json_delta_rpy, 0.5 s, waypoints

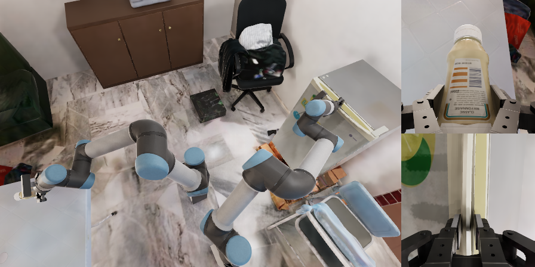R 803 134 262, 87 3 -50, 50 2 87, 14. L -760 364 183, -66 24 -71, 11 97 22, 49. Camera -158 -186 1177, 20 45 -87, 91 -41 0

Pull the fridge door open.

{"right": {"position": {"x": -2.2, "y": 0.0, "z": 0.5}, "rotation": {"roll": 0.0, "pitch": 0.0, "yaw": -0.1}, "grip": 0.16}, "left": {"grip": 0.10}}
